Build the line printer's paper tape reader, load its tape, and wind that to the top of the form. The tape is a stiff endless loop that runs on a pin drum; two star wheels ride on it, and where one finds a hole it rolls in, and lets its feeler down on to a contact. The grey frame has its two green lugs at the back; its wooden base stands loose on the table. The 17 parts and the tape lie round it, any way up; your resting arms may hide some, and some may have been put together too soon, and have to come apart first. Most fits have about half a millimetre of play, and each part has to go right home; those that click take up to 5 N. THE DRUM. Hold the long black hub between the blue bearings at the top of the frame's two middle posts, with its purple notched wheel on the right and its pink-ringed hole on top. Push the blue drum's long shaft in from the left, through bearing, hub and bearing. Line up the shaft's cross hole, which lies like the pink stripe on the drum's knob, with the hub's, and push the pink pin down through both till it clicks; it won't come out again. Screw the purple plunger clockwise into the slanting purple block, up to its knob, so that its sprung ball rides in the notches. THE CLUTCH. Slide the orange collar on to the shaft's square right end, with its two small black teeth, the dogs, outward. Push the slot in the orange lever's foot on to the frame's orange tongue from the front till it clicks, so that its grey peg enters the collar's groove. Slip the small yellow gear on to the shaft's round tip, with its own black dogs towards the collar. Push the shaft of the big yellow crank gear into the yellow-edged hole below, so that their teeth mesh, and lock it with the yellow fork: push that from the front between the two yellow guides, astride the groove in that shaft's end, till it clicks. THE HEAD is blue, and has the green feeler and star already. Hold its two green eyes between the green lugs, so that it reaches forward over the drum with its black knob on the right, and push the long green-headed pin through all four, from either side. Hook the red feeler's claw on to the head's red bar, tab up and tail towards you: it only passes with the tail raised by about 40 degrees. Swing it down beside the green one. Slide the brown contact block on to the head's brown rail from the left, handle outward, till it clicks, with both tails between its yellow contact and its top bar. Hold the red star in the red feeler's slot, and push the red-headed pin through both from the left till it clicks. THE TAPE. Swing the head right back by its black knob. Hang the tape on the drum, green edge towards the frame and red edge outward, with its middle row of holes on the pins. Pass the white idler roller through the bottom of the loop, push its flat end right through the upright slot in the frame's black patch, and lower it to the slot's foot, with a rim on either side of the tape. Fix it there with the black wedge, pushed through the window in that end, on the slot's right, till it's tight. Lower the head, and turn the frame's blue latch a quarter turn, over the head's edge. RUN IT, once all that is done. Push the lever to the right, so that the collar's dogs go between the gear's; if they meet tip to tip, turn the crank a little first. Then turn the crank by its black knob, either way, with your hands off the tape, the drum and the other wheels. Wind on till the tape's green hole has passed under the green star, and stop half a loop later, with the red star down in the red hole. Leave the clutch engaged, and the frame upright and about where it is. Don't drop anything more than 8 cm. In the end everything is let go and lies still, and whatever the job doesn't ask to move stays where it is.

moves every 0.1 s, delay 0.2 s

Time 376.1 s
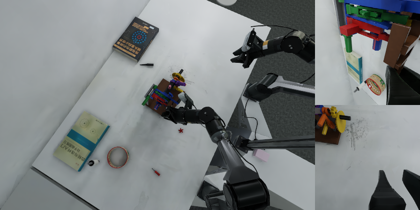C575 R590672352448582523542501591033 L507687285429568517561572466013

L500500501497502501490
L500500501498503501490
L500499501498503501490
hold
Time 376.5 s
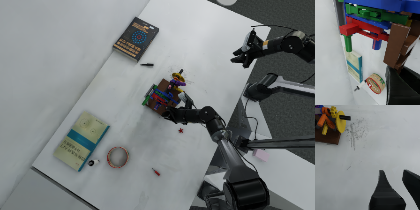C575 R590672352448582523542501591033 L507687285429568517560572465013

L501500501499501500490
L501501502
L502500503
L503500504
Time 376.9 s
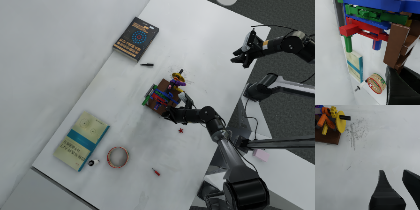C575 R590672352448582523542501591033 L507687285429568517560572464013

L504500504
L504500505500500500490
L505500506
L505500507
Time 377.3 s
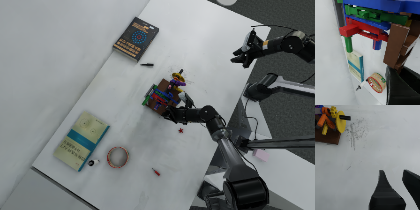C575 R590672352448582523542501591033 L507687285428568515559572463013

L505501507
L506501508
L507501509
L507501509502501499490
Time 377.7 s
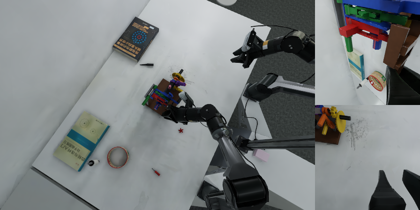C575 R590672352448582523542501591033 L508687285427567513559572462013

L508501510503501498490
L508502511503502498490
L509502512503502498490
L510502513504502498490
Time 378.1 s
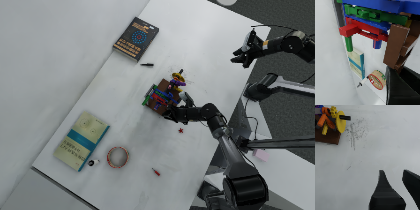C575 R590672352448582523542501591033 L508687285426567512559572462014

L510502514504502498490
L511502515504502498490
L511502515504503497490
L511502515505503497490
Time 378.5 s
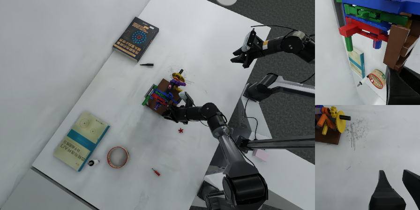C575 R590672352448582523542501591033 L508686285426566510559572462014

L511502515505504497490
L511502515505504497490
L511502515505503497490
L511502515505504497490
L511502515505504497490
L511502515505504497490
L509502512504503497490
L507502510503502498490
L506502508503502498490
L504501505502501499490
L502502503
L502502503501501499490
L503502504
L504502505
L505502506502501498490
L505502507503501498490
L506502508502501498490
L507502509502501498490
L507501509503502498490
L507502509503502498490
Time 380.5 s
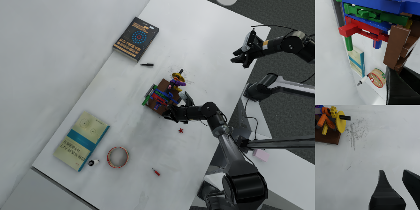C575 R590672352448582523542501591033 L508686285425566509559571462014

L507502509503502498490
L507502509503502498490
L506502509503502498490
L507502509503502498490
L506501508503502498490
L506502508503502498490
L507502509502501499490
L507501510501500499490
L508502511
L508502512502502498490
L509502513504503498490
